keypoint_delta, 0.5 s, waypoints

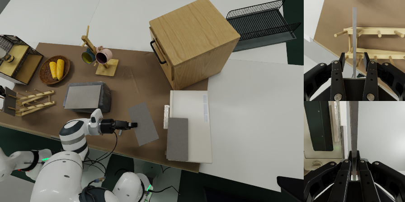R -182 670 122, 100 0 1, 0 -100 0, 9. L -1123 717 350, -26 96 -8, 92 27 30, 42. Camera 921, -14 93 34, 99 15 0

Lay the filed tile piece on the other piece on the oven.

R611491499485490417485509417 L500500500496499498504501501
